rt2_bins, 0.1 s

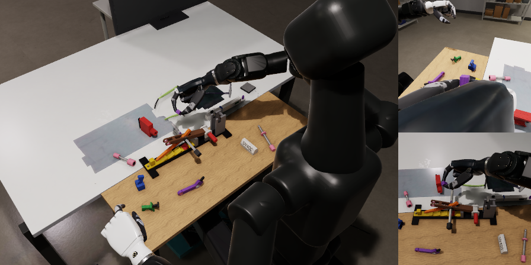R 482 95 191, -38 81 -44, 91 42 0, 13, tips -30 90 168, -32 129 175, -33 99 117, -52 101 114, -69 103 109. L 277 395 163, 78 -40 -49, 63 44 64, 25, tips -7 88 173, -7 135 184, 6 98 122, 25 101 123, 44 103 122. Camera -267 552 1054, 55 -39 -74, -58 -81 0

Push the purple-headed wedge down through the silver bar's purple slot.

0 131 134 119 128 134 116 255 128 128 128 128 128 128 128 128 128 128 128 128 128 128 128 128 128 128 128 128 128 180 128 128 128 128 128 128 128 128 128 128 128 128 128 128 128
